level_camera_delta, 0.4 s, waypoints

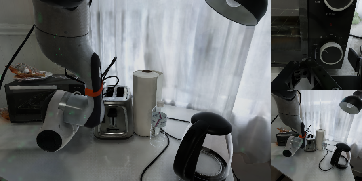R -266 377 704, -10 25 96, 99 -4 12, 59. Camera 440, 1 33 94, 100 -4 0

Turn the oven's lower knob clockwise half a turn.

R499498500511474396501
